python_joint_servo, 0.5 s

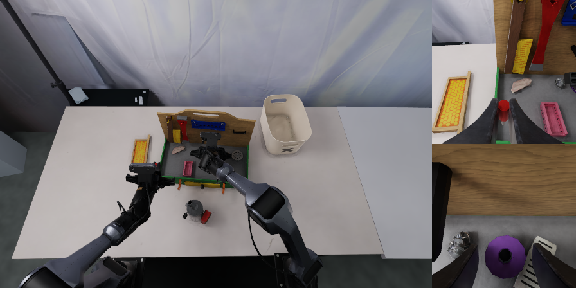R joints 43 129 -96 -36 43 70, 451 -11 81, 57 -5 -82, -10 -99 0, 53. L joints -31 76 -28 -61 -25 46, 338 192 191, 89 -8 -45, -10 -100 -1, 10. Camera -7 -1 988, 48 -3 -88, -2 -100 2
right.servo_j([0.749, 2.258, -1.677, -0.625, 0.757, 1.218])
right.gripper.move(0.053)
left.servo_j([-0.540, 1.330, -0.486, -1.072, -0.438, 0.810])
left.gripper.move(0.010)

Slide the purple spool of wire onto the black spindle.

right.servo_j([0.745, 2.278, -1.683, -0.628, 0.747, 1.211])
right.gripper.move(0.054)
left.gripper.move(0.000)
